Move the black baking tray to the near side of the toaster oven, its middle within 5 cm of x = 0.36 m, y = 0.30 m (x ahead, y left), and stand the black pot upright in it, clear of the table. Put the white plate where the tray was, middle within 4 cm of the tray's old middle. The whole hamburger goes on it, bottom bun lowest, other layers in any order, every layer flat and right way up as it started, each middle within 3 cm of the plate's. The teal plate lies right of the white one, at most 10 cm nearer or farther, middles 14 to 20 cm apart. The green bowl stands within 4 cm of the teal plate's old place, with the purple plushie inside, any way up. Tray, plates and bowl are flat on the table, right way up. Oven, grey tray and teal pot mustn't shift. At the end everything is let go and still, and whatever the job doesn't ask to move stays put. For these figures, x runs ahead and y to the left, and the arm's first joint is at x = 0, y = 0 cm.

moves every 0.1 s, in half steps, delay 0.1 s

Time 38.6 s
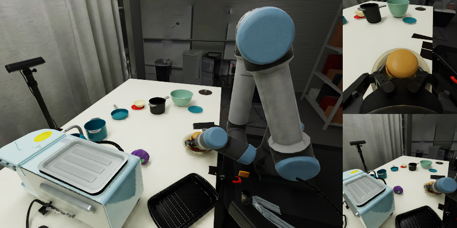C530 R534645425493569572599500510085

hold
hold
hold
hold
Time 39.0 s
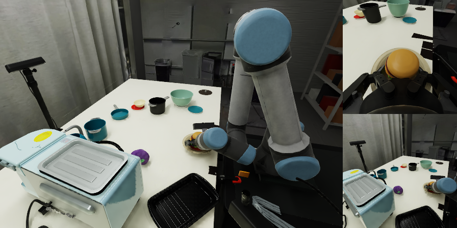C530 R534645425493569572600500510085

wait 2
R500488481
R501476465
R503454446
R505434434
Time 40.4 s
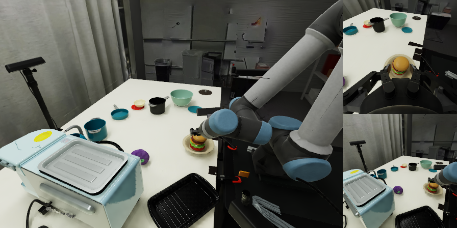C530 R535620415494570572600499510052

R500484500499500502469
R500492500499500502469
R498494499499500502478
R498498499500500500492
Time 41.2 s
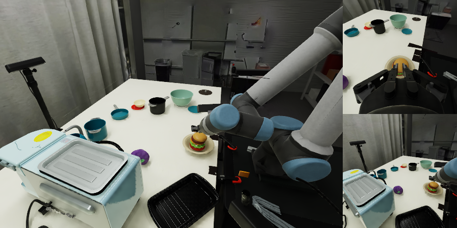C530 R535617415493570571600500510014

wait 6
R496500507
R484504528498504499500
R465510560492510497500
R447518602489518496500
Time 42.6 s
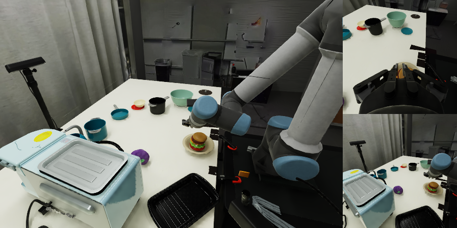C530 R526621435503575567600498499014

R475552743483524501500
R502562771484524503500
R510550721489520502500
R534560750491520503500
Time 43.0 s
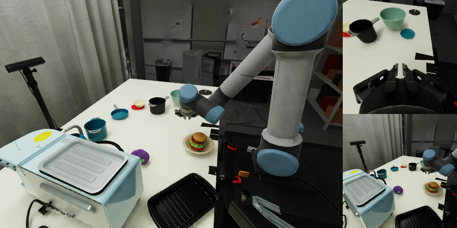C530 R522628465509579561599497489014

R564566762492520504500
R558554710494516504500
R581558717494516504500
R593558707496516505500
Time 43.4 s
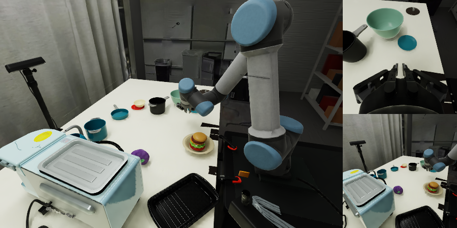C530 R527634489512581558598498482014

R599556689497514503500
R585546653497512503500
R564532604499508502500
R540520562
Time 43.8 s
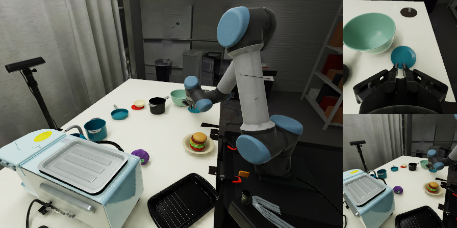C530 R538640513514582556597500476014

R523510533
R511506516
R506504508
R503502503
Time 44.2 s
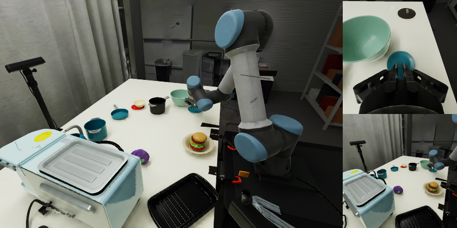C530 R541642517515582556597500475014

hold
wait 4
R501508509
R504518518
R504518518
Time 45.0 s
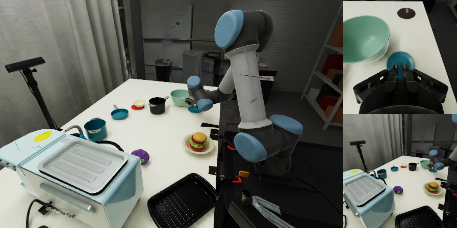C530 R541642518514582556597500475014

R506524525
R507528530
R506524525
R504520518
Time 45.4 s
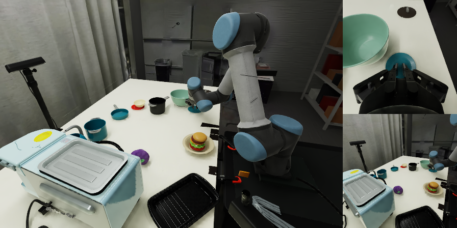C530 R542645520515582556597500475014

R504514512
R502508507
R501506504
R501506490
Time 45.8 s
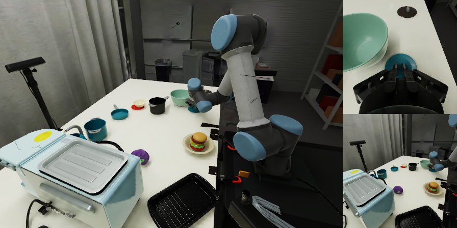C530 R542646522514582556597500475014

R502506475496500501500
R502506463
R501506452
R501506446
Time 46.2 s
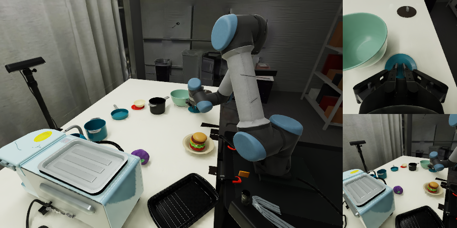C530 R543646521514582556597500475014

R500506443494498500500
R501506441
R501506441494498500500
R501506441
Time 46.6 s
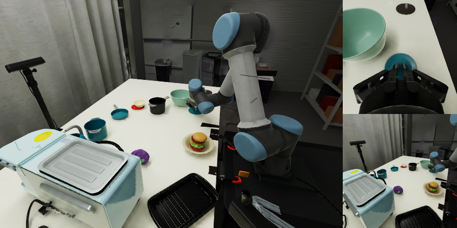C530 R543646516514583555597500475014

R501508441
R501508441494500500500
R501506441
R501508439494500500500
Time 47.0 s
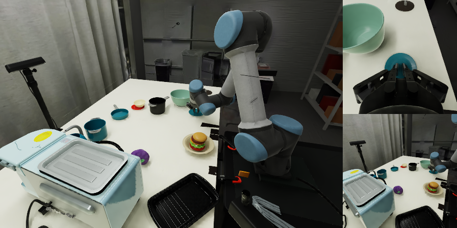C530 R543646510514583554597500475014

R501508439494500500500
R501508439494500500500
R501508439494500500500
R504508438494500500500
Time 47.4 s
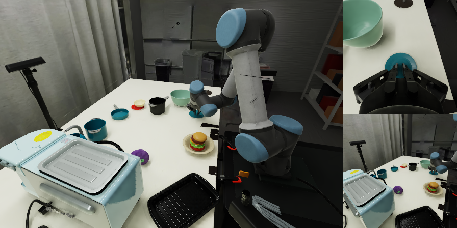C530 R543646504513584553597500475014

R504508438494500500500
R504508438494498500500
R502508437494498500500
R502508437494498500500
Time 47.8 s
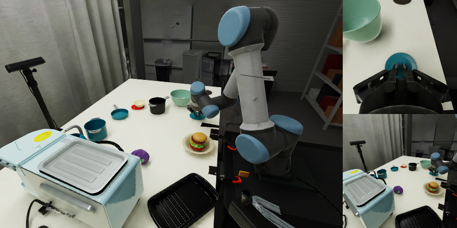C530 R543646497513585552597501475014

R502508437494500500500
R502506437494500500500
R502506437494500500500
R502506437494500500500
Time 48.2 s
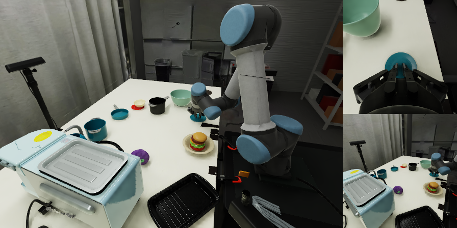C530 R543646491512586550597501475014

R504506438494500500500
R504506438494498500500
R504506438494498500500
R504506438494498498500
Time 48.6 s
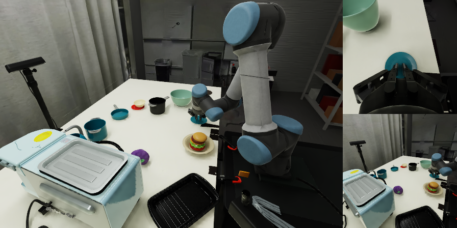C530 R543646485512586549597501475014

R503506440
R503506440494500498500
R503506440
R503506440494500500500
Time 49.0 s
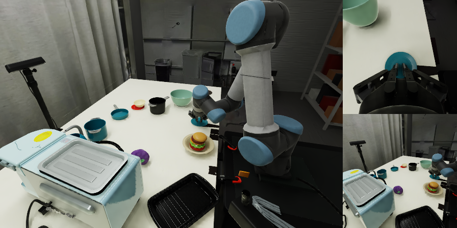C530 R544646479512587548597500475014

R504506438494500500500
R504506438494500500500
R506506439494500500500
R506506439494498500500
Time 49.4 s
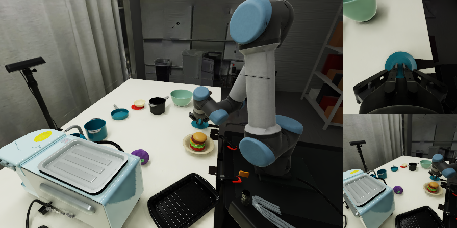C530 R544646474512588547597501475014

R505506441
R505506441
R503506440494500500500
R505506449
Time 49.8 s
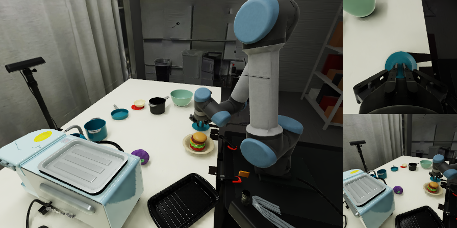C530 R544646467511588546597501475014

R505506455
R505506468
R505506474
R504482480
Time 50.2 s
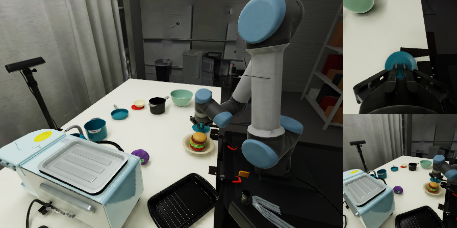C530 R544646464511589545597501475014

R503460484
R502426482499498497518
R498400480499498497518
R497414484500498500518
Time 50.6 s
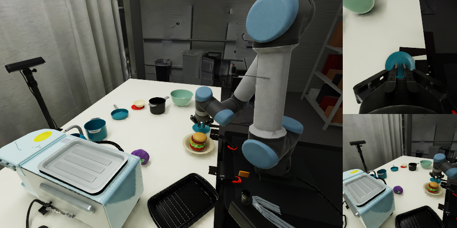C530 R544642462511589544597500475014

R498438489500500500518
R500464494500500500506
R499482496
R500500500
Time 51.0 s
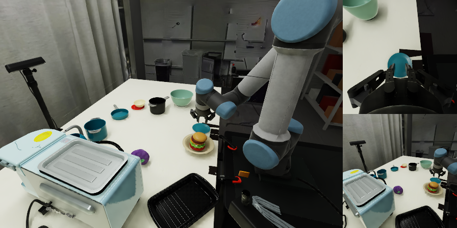C530 R544634461512589543597500475032

R500500500
hold
hold
hold
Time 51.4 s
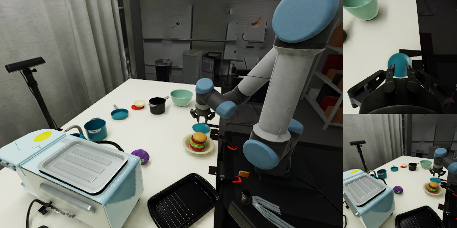C530 R544634461511589543597500475032

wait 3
R497500503498498499500
R485496518497492495500
R469492542492484491500
R447488571488474485500
R426482602484464480500
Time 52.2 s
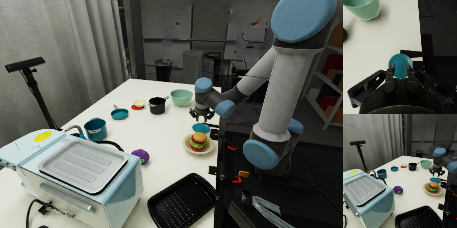C530 R542634463512590542598497479032

R408478627480454477500
R396474651475446473500
R389472667474438472500
R385470679470434471500
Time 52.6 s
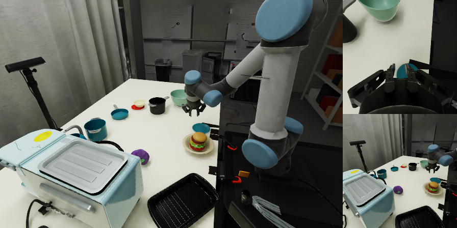C530 R532631476513592538599487496032

R387470686468430470500
R391470687467428472500
R398470683467428474500
R408472674468430476500
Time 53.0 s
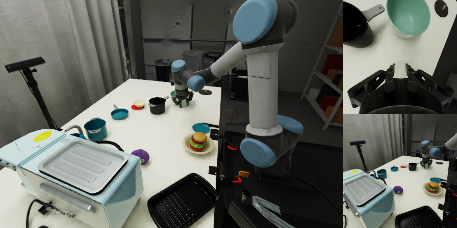C530 R517627501515594529592476531032

R420476661469432479500
R433480642472438482500
R446482621475446485500
R459486598479456489500
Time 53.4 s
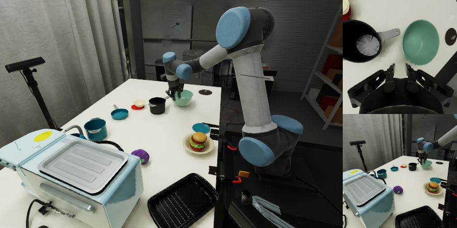C530 R508624520517596522577474558032

R470490570484468492500
R482494547489480496500
R489498526494490498500
R495500515
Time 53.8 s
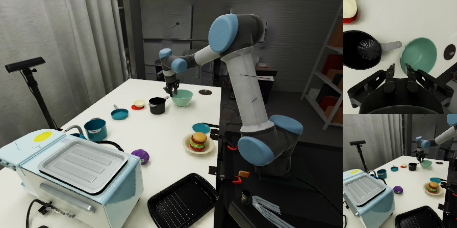C530 R504623527517597518568475569032

R497500508
R499500504
hold
hold
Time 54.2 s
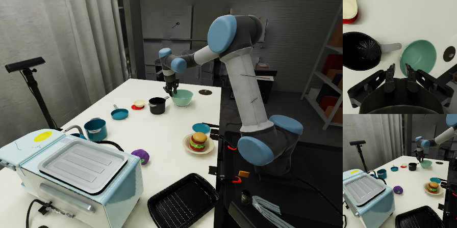C530 R504623528517597517568475569032

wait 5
R501512503
R504524506
R506532508
R506540508
R508546507
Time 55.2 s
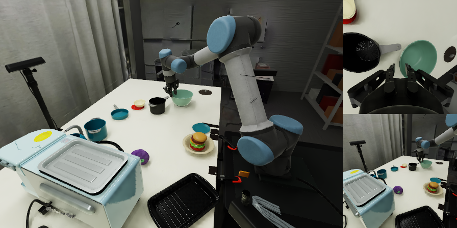C530 R504625529517597518568476569032

R507538504
R507540504
R509542503
R508538503
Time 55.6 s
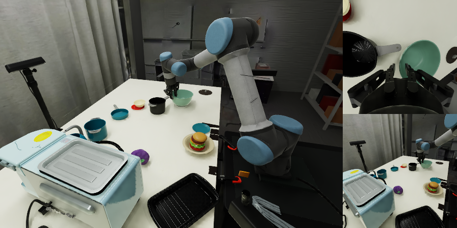C530 R505630530517597518568475569032

R506532500
R506524500
R504516499498500499468
R503512497498500499468
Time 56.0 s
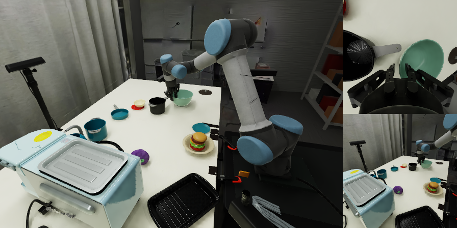C530 R505633531517597518568475569032

R503508497498500499468
R503506497
R503506497500498500480
R501504498500498500494
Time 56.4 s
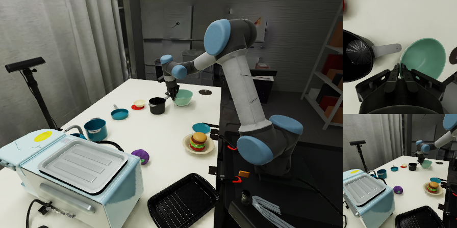C530 R505634531517597517568476569006

R503488497500500500494
R504470495500500500494
R518438485
R529406476
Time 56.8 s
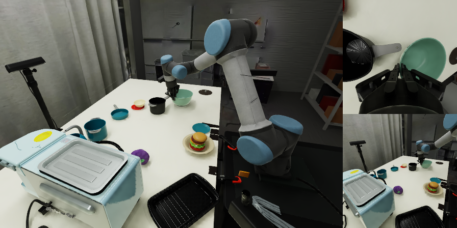C530 R506632531517597517568476569006

R528414480
R522434484
R514458490
R506476494
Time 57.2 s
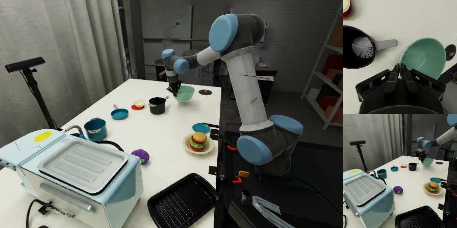C530 R509623528517597517568476569006

R503488497
R501496498
hold
R497506501
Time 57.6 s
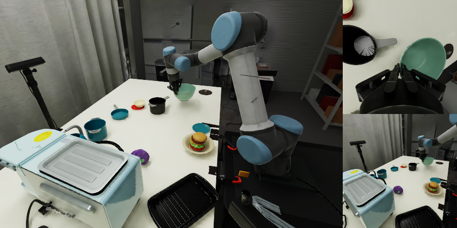C530 R510621528517597517568476569006

R497506501
R497506503
R497506501
R497506501
R497504501
hold
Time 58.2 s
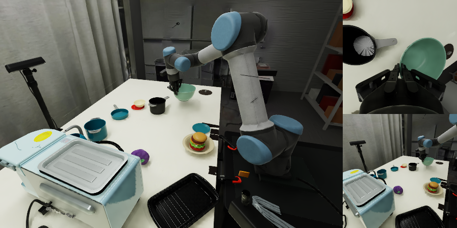C530 R510621528517597517568476569006

hold
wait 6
R510504491500506500494
R535518465500520500494
R565534433500540500494
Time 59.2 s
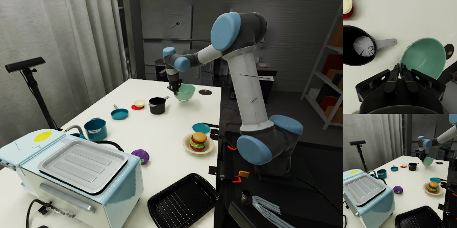C530 R510622527517597517569476568006

R593548405500556500494
R604552392500564500494
R595546401500556500494
R570532429500540500494
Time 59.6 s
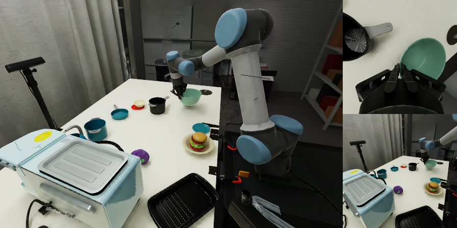C530 R518627518520597513580476554006

R547520455500526500494
R527510475500514500494
R516504489500508500494
R511502493
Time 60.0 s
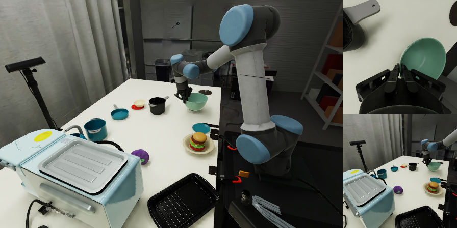C530 R524630511522597510587476543006

R508500496
R505500497
hold
hold
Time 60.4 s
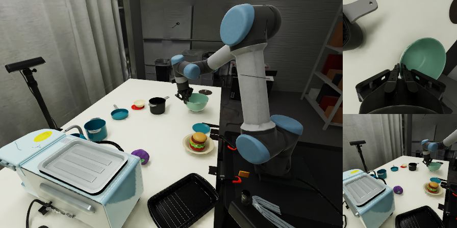C530 R525630511522597510588476542006

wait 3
R499508502
R497518501
R499520502
R500522500
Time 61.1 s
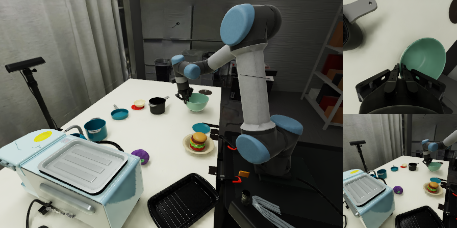C530 R525630511522597510588476542006

R501518498498500499526
R501514498498500499526
R501512498498500499526
R501510498498500499526
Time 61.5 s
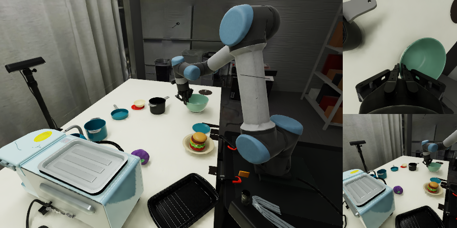C530 R525632511522597510588476542015

R495486496500500500517
R489462494
R486420491
R480382491
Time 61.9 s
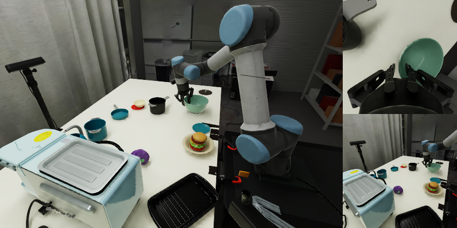C530 R525631511522597510588476542032

R483394494
R485418495
R490448499
R492470499
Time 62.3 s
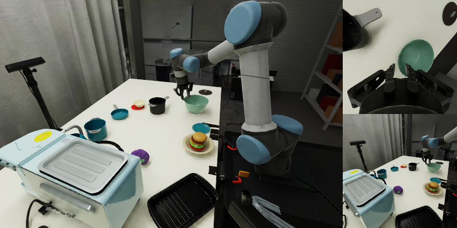C530 R524620510522597510588476542032

R494482500
R494486500
R496490501
R496492501
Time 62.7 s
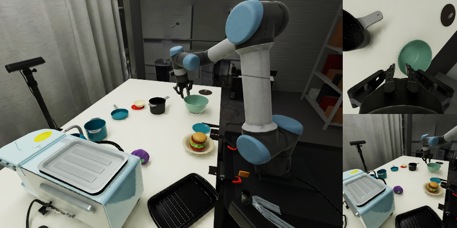C530 R523618510522597510588476542032

R497496501
hold
hold
hold
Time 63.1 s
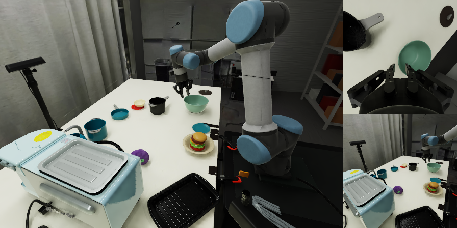C530 R523617510522597511588476542032

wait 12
R494504500500502500500
R473506506500512506500
R444512511500528513500
R408514517499544521500
R377518520499560527500
R356520521498570531500
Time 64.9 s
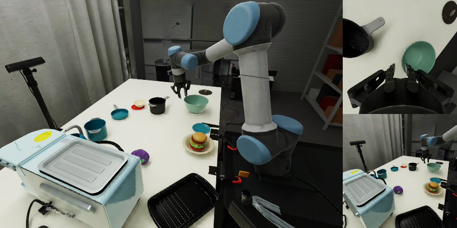C530 R516619511517598508594481530032

R346522520495576532500
R347522516494574530500
R363520513493566527500
R392514508493550521500
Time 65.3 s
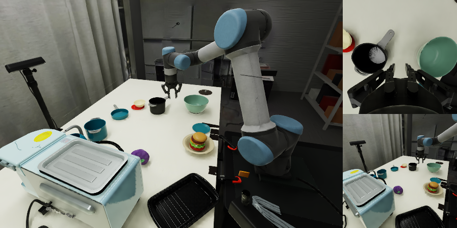C530 R500622513507600503600493504032

R427508505496532513500
R455502502497518508500
R475498500499510504500
R485496499
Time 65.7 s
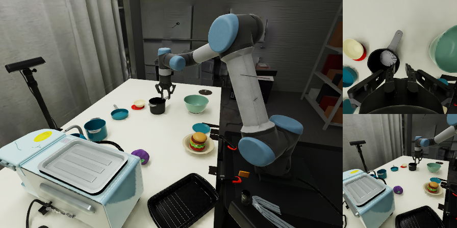C530 R490624514501600500599499486032

R490496499
R494496500
R496496501
hold
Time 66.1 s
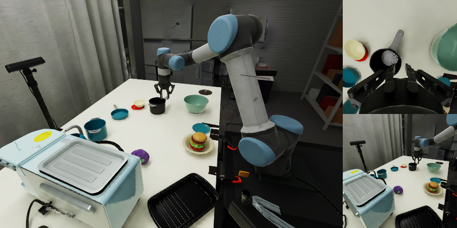C530 R489623514500600500599500485032

hold
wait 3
R503514499
R503526499
R503536499
